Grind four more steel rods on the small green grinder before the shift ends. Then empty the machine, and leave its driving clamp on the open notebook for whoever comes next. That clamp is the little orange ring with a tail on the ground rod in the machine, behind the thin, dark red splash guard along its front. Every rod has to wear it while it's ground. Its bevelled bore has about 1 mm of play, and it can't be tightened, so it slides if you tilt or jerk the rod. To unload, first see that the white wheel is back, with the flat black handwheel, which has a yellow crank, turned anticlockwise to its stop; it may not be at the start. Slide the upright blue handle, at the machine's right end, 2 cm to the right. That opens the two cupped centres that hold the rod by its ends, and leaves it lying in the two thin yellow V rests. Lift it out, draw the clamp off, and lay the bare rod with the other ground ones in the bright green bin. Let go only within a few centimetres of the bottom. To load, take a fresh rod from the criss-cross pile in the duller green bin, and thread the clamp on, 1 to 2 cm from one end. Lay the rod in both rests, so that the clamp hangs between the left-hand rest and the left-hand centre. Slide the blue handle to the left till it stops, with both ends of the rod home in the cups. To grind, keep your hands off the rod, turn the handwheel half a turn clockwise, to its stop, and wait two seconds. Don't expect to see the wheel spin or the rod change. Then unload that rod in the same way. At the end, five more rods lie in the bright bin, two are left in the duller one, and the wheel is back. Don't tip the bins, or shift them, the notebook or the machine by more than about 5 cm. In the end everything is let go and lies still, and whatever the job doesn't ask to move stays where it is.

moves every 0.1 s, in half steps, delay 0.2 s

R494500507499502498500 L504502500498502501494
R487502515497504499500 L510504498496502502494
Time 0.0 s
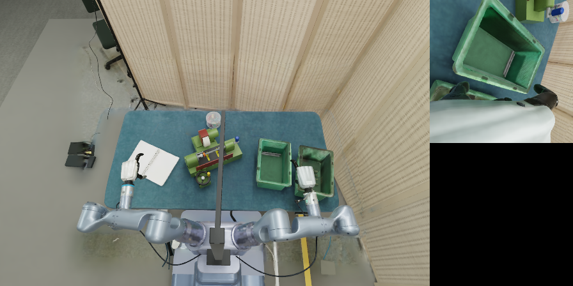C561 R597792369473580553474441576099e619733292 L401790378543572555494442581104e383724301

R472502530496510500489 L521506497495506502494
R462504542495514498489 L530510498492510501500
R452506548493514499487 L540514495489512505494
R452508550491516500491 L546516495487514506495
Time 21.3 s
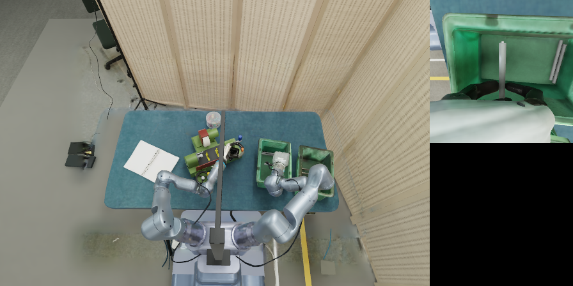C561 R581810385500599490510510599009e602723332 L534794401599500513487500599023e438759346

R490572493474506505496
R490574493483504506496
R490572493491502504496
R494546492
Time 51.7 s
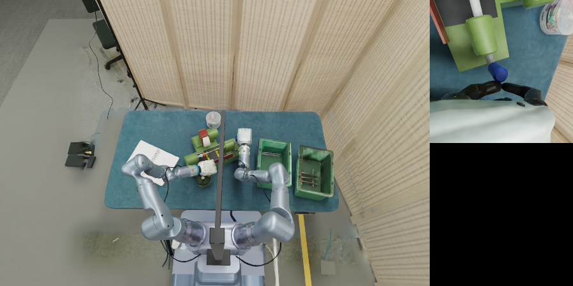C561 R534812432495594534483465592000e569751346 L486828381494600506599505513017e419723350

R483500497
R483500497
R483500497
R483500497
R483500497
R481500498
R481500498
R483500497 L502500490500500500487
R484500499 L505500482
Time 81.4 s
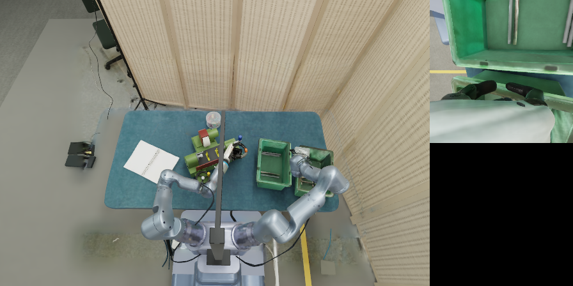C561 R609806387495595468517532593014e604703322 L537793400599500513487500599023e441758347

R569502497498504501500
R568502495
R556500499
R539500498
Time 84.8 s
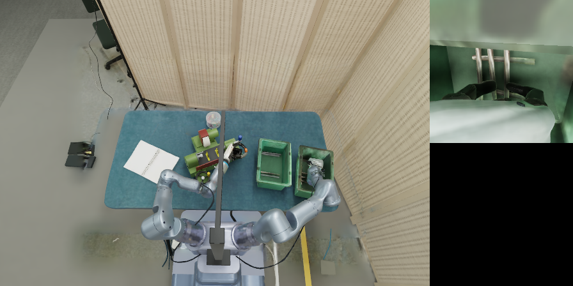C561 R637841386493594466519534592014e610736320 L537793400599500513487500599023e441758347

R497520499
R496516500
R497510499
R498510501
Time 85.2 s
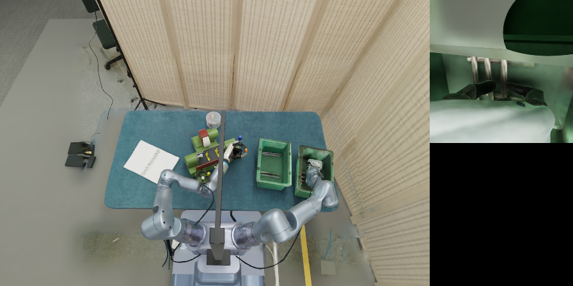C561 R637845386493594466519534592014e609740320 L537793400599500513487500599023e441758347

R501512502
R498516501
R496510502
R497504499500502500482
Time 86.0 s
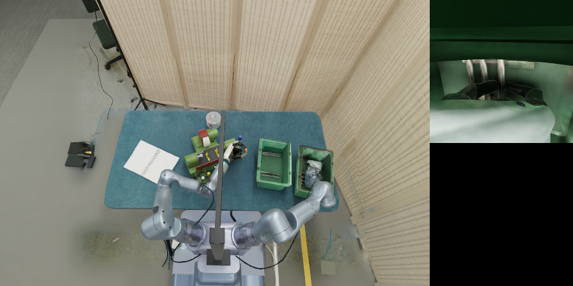C561 R637848386493594467520534592009e609743320 L537793400599500513487500599023e441758347

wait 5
R500484500
R500466500
R507428501
R508402499
R510386502
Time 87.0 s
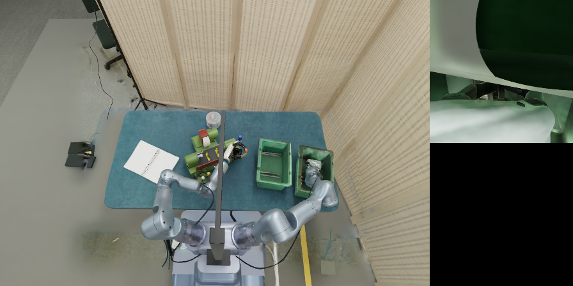C561 R636845386493594466519534592009e609740320 L537793400599500513487500599023e441758347

R509386500
R505386502
R501388502
R483412506506498499496
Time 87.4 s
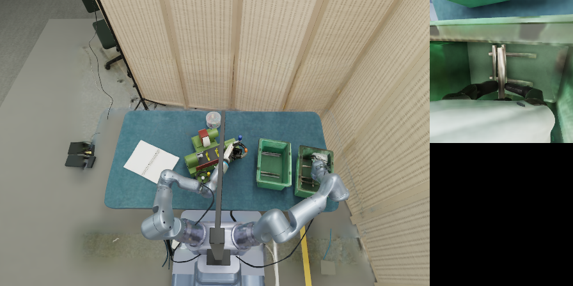C561 R636820386493594466520534592009e609717319 L537793400599500513487500599023e441758347

R469436510512496501496
R453466513515492500496
R450480516518492496496
R441488516518490496496
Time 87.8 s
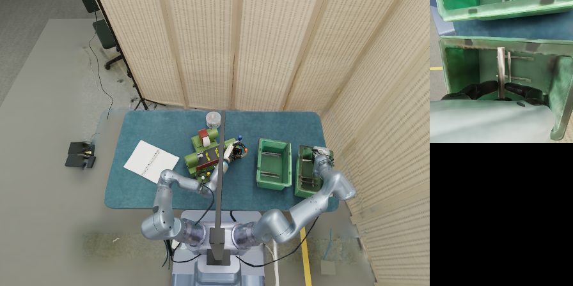C561 R631805388493596472517529594009e607703316 L537793400599500513487500599023e441758347

R444488517521490497496
R444488517521490497496
R444490517518492496496e510524498
R440488518519492498496e507526506
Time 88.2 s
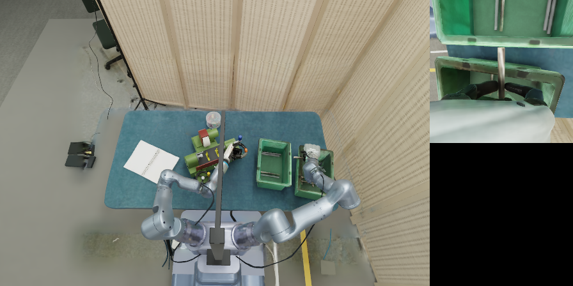C561 R617802392495599485511515598009e612708310 L537793400599500513487500599023e441758347

R438488519521490497496
R439490517521490497496
R439490517521492497496
R440488518520492500496
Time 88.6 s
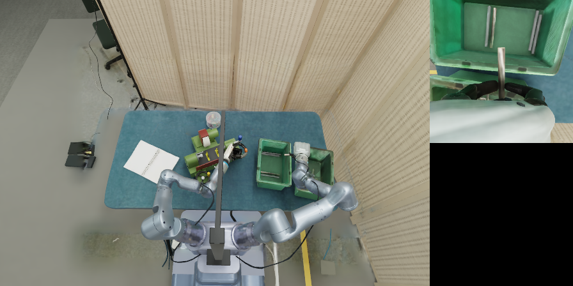C561 R604800395497600499504501600009e613715310 L537793400599500513487500599023e441758347

R438490519520492500496
R438490519521492497496
R435490516520490500496
R435490516520490500496
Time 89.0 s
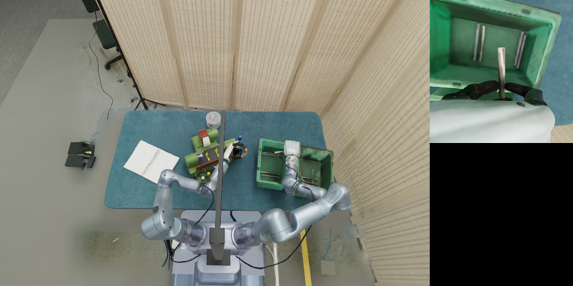C561 R591797399497599514498486599008e614725313 L537793400599500513487500599023e441758347

R436490518522492499496e482550528
R432492515517492499496e477548532
R440492512514492498496
R464494508509496500496
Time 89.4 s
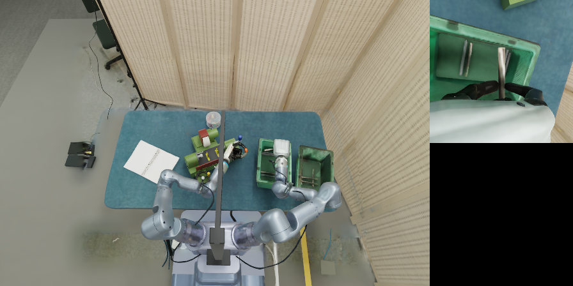C561 R579796402496596527492473596008e612736317 L537793400599500513487500599023e441758347

R472498502
R469498499504500498496
R463500497
R472502497
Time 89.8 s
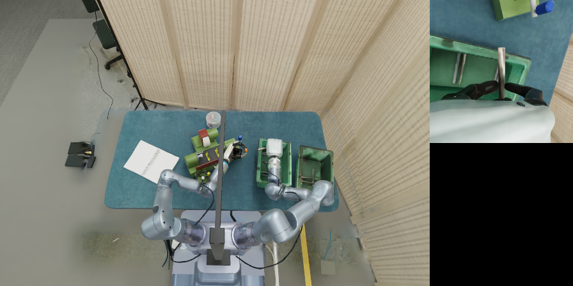C561 R570794404497594533489467594008e608743321 L537793400599500513487500599023e441758347

R485500500
R488500499
R488500497
R484500499
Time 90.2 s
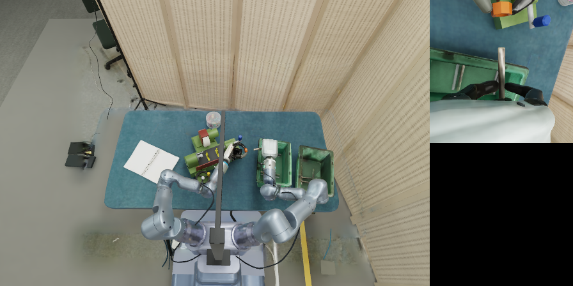C561 R563794404496594534488466593008e604747324 L537793400599500513487500599023e441758347

R486500498
R488500497
R486502498
R491502500
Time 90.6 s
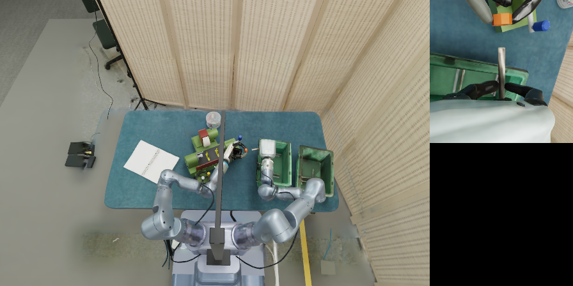C561 R560794403496594534488466593008e603748326 L537793400599500513487500599023e441758347

hold
hold
hold
R496500500
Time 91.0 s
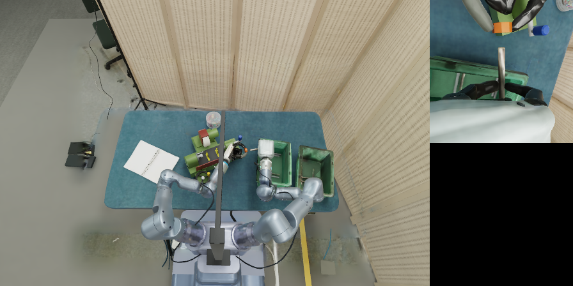C561 R559794403496594534488466593008e601749327 L537793400599500513487500599023e441758347

R490500498
R491500500
R491498500
R487498500
R486500498
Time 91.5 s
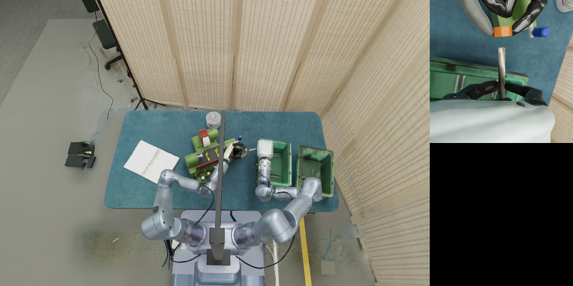C561 R557795403496594534488466593008e600750328 L537793400599500513487500599023e441758347

R486500498
R486500498
R488500499
R490500498
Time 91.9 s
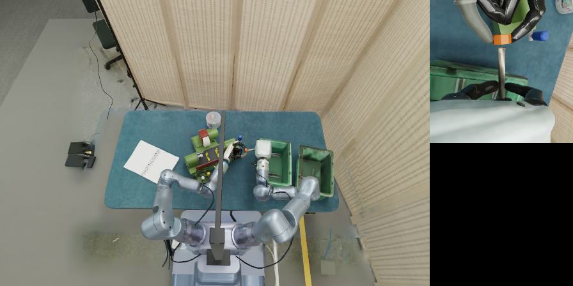C561 R555794402496594534488466593008e598752329 L537793400599500513487500599023e441758347

R488500499
R488500499
R484500499
R479500498
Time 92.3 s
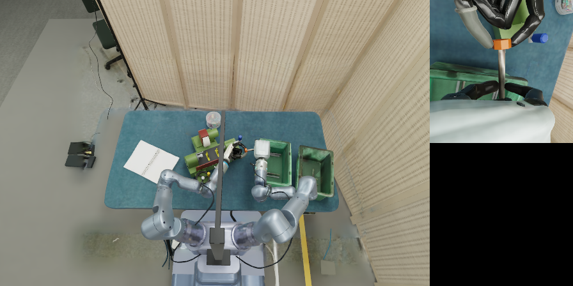C561 R554794402497594534489466593008e597753330 L537794401599500513487500599023e441758347

R477500497
R474500496
R474502496 L505498498
R479502497 L505498498
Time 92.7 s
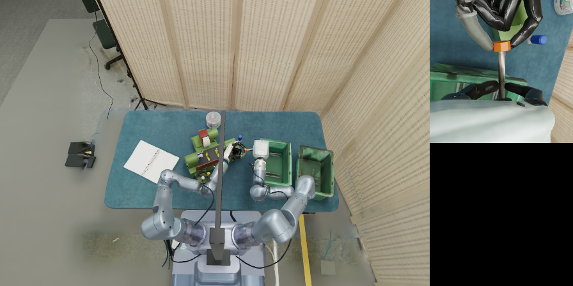C561 R552794402497594534490466593008e595754331 L537794401599500514486500599023e441758347

R493502499 L504498498
hold
hold
hold
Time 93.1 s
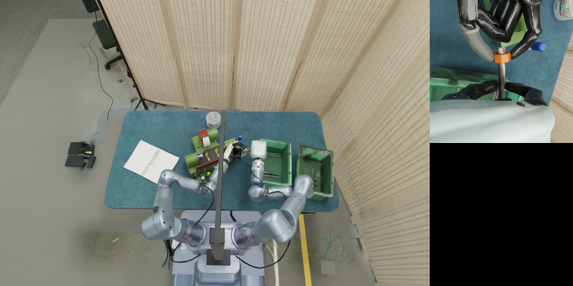C561 R549794402496594534488466593008e594755332 L537794401599500513487500599023e441759347

hold
hold
R496500500
R496498500
R497498499
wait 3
L499500498500500500534
L499500498500500500534
L500500500500500500522
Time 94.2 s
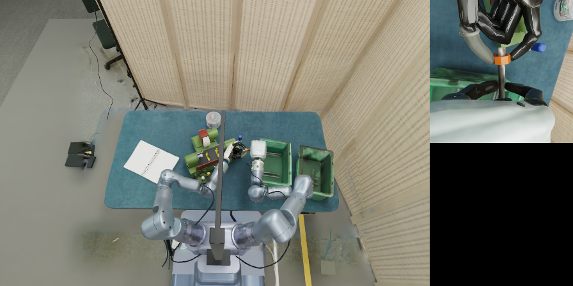C561 R549794402496594534488466593008e593755332 L537794401599500513487500599024e442759347

L493504508500498500506
L492504506
L495504502
L496504502
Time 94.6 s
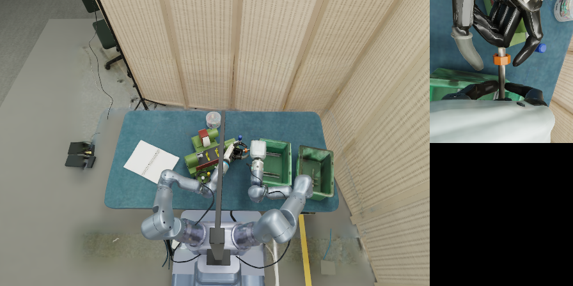C561 R549794402496594534488466593008e593755332 L538793400599499512488500599044e442759347

L487502501
L480502500
L462500498
L447498494
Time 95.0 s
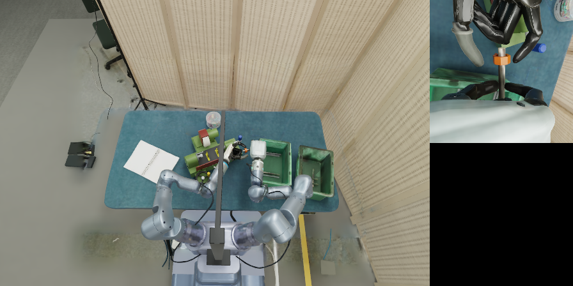C561 R549794402496594534488466593008e593755332 L537794400599500512488500599044e440758347

R495500502 L438500493499500503500
R490500502 L437500491500502504500
R470506507500496500496 L437502491500506511500
R453508513500492500496 L439504491499510516500
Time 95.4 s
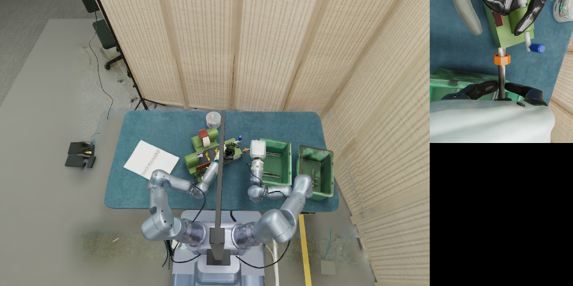C561 R548794402496594534488466593008e592755333 L526793399599501512488500599044e430756346

R439510517498490501496 L440506490498512521500
R436510518498490501496 L439510486500514524500
R433510517500490500496 L443514480505516526500
R430510516500488500496 L445516476506516528500
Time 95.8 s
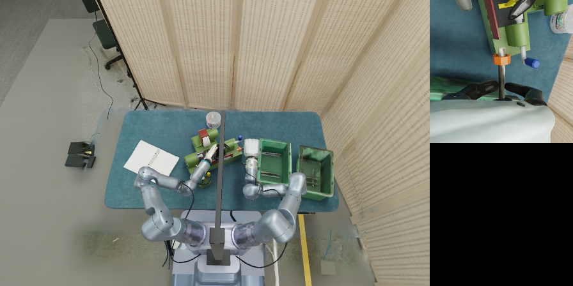C561 R538795405494594534483466592008e587756336 L513794397599513505495499600044e418746346

R430510516498488501496 L448518473506516528500
R433510517498490501496 L446516474509516529500
R433510517500490500496 L446518472509518529500
R432510515500490500496 L446518472509518529500
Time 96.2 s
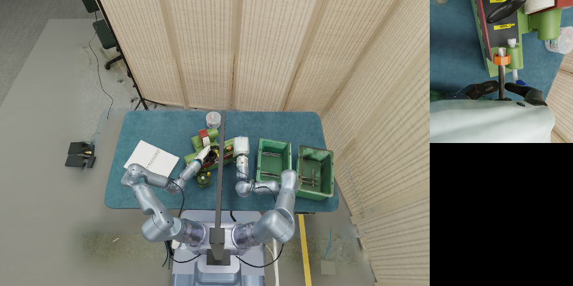C561 R525796409492594533476466591008e579757340 L502797393594534495507494600044e410735344

R430510516498490501496 L446520472510516531500
R431510518498488501496 L448518473507516530500
R433510517498488501496 L448516473507516530500
R432510515500490500496 L446516474509516529500
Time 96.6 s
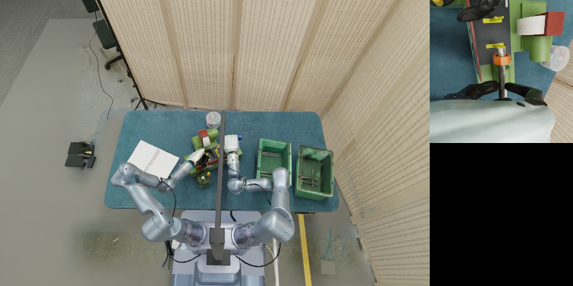C561 R511798413490594533470466589008e570758343 L490801387583554487521490597044e405725342

R436520509500492500496 L448516473509516529500
R442530502498492501496 L446518472507516530500
R455544494 L447518471506516528500
R465550490e455512494 L451516474508516527500
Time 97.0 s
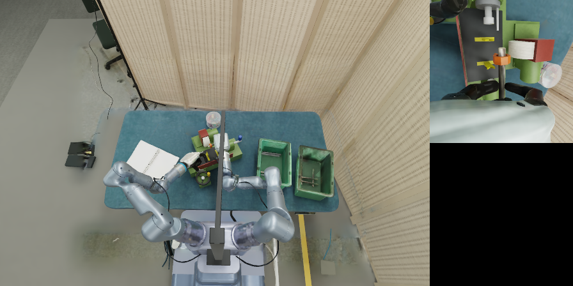C561 R498801416487594532464466587008e561759344 L479804382567572483535490593044e403717339

R480538489e467502500 L470510483506510517500
R490532493 L476510485502508514500
R497536499 L473510484503510516500
R493538494 L474508486504508514500
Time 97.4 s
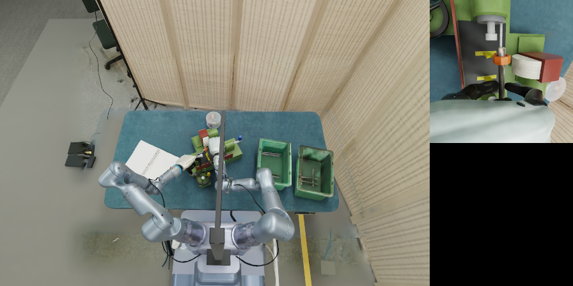C561 R492809414486594531463466586008e554761343 L471807378552583481545492589044e402712337

R494528496 L479506488503506512500
R497516497e482492504 L488504492501504506500
R497514499e483488506 L491502495502502504500
R503514501 L490504493502504505500
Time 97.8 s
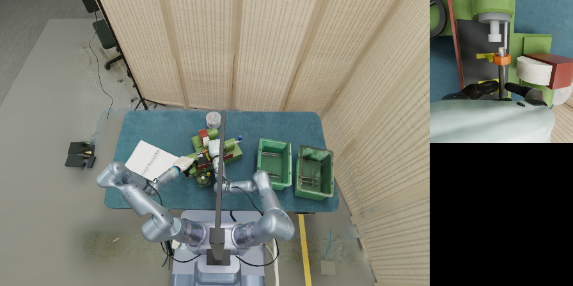C561 R491815414486594531463466586008e552764342 L466809376543588480550494586045e402710336

R502518499 L488504492501504506500
R499518498 L488504492501504506500
R500516500 L490504492501504506500
R500516500e483494501 L490504493501504506500
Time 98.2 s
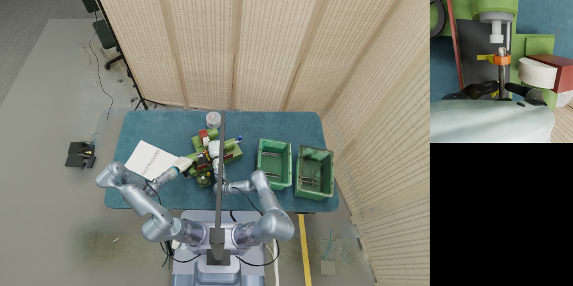C561 R491817414486594531463466586008e549763342 L464809375539590481553495585045e402709335

R501512497e485490505 L494502496
R502504499
R503500503
hold
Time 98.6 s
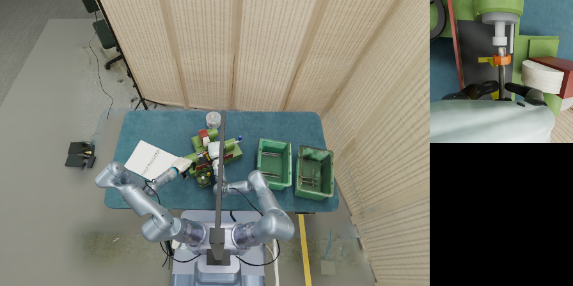C561 R491820414486594531463466586008e547762342 L462810374536591481554496584045e402708335

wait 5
R500508500
R500514500
R498512496
R498510496
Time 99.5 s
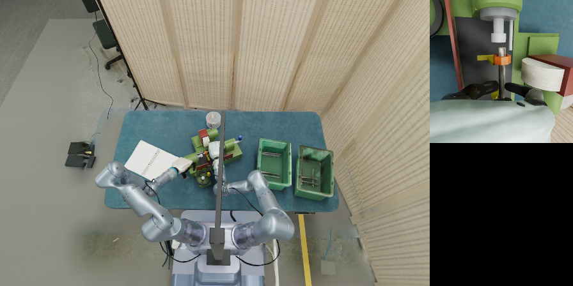C561 R491821414487594531463466587008e547762342 L462810374536591480554497584045e402708335

R499512498
R499514498e485496500
R499508498500500500523e486492502
R499504498499500498523
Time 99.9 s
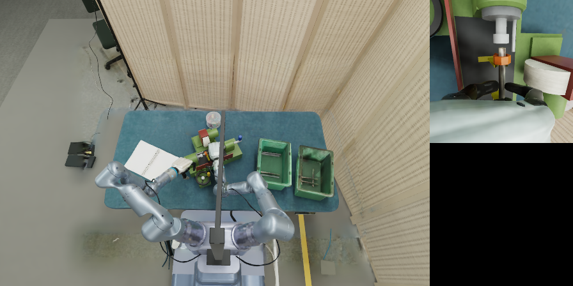C561 R491823414486594531463466586008e546763341 L462810374536591480554497584045e402708335

R501502497500500500513
R502502499500500500505
hold
hold
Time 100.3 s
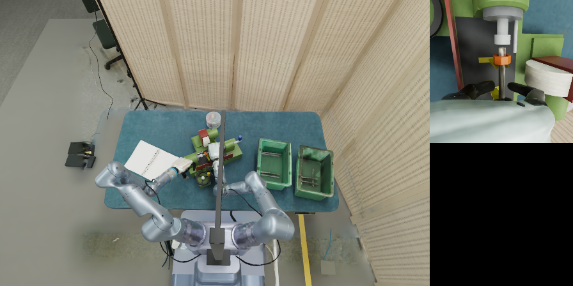C561 R491823414487594532463466586020e545762342 L462810374536591480554497584045e402708335

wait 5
R500486500
R503470501
R512446508
R520434511501504502500
R537450518501510502496 L502502499
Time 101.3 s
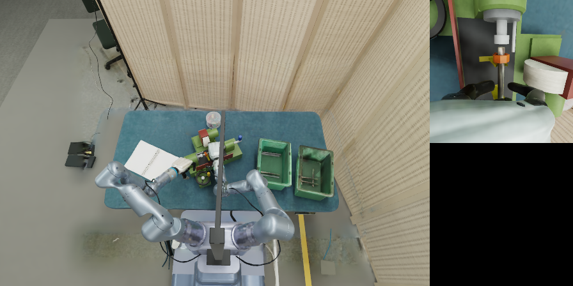C561 R491820414487594531462466586020e547760343 L462810374536591480554497584045e402708335

R547470522500512500500 L503502501503502501500
R552482523500512500494e518476511 L513504505507514506500
R552482523501512502495e518478510 L523506507510524508500
R554484522501512497493 L530506508514530511500
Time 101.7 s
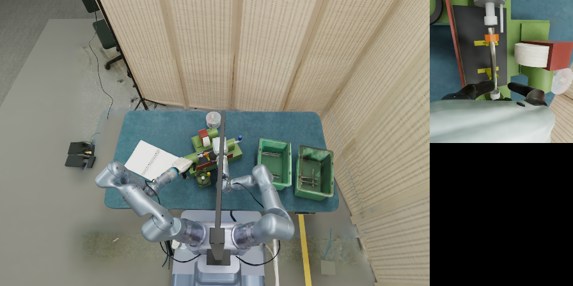C561 R498811416488594532467466588020e551754347 L462810374535592481555496583045e402708335

R554486522500512500494 L533508509515532513500
R552486523500512500495 L534510511515532513496
R552484523500514500500 L533510509515532513500
R552486523500512500495 L533508509515534513500
